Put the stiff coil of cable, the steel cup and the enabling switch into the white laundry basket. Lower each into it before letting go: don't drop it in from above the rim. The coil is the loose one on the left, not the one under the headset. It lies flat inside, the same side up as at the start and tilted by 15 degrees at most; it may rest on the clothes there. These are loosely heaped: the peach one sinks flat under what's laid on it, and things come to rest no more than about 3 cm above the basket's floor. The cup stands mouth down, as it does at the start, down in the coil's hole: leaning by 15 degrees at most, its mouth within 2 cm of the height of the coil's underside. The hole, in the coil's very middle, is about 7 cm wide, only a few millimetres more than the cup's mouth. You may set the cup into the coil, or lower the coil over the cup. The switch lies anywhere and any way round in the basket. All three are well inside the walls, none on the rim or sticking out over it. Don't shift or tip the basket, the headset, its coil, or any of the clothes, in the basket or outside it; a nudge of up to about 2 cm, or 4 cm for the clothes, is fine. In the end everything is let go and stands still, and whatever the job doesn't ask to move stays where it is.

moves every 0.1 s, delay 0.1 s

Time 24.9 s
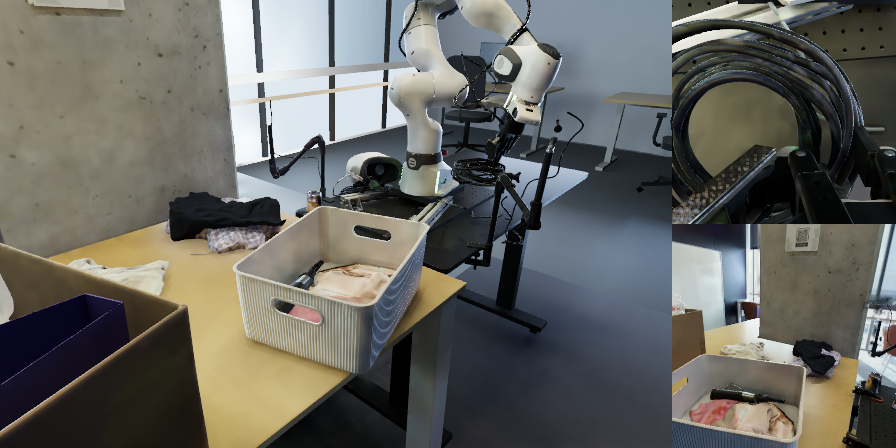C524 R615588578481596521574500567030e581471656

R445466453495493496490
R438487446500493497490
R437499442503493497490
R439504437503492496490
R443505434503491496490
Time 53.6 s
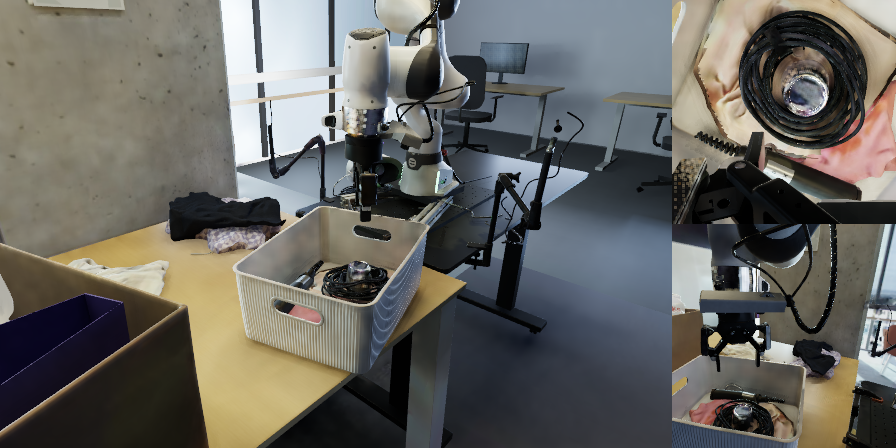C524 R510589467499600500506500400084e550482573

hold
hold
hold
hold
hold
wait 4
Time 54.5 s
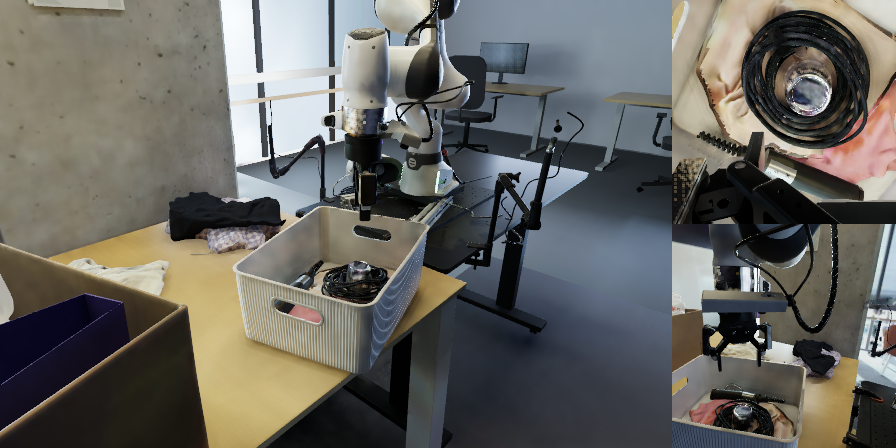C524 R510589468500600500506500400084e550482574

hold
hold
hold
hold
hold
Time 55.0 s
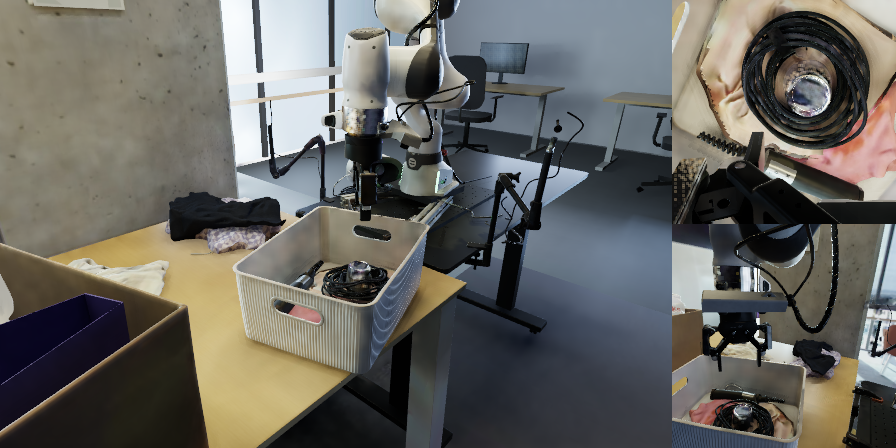C524 R510589468500600500506500400084e550482574

done
